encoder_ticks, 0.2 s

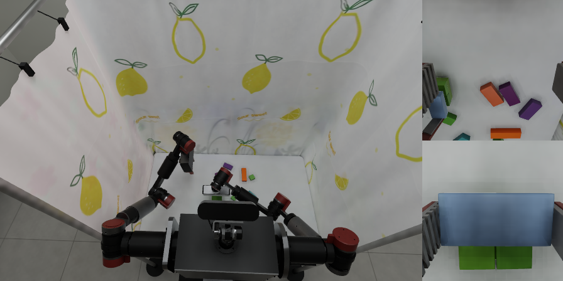R joints 147 -116 -142 -56 19 101 59, 352 38 64, 27 -1 -96, -1 -100 1, 57. L joints -130 -105 120 -86 -17 122 -133, 461 178 174, 0 -12 -99, 100 2 0, 70. Camera -142 24 1337, 56 4 -83, 4 -100 -2
3721,725,427,1407,2262,3196,2719,57,572,854,3414,1068,1854,3437,530,70

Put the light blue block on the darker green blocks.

3711,728,420,1402,2259,3190,2722,50,572,854,3414,1068,1854,3437,530,69
